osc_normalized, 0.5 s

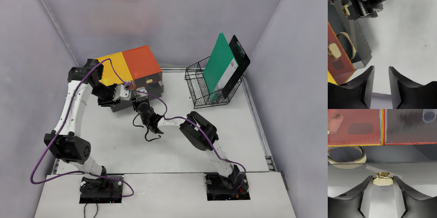R 430 140 133, 94 34 -10, 34 -94 -1, 35. L 318 234 260, 15 -43 -89, -98 2 -18, 23. Camera -162 9 970, 53 -1 -85, -2 -100 0

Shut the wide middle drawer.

[0.127, 0.048, -0.002, 0.000, 0.000, 0.000, 1.00, -0.001, -0.002, 0.002, 0.001, 0.000, -0.003, 0.48]
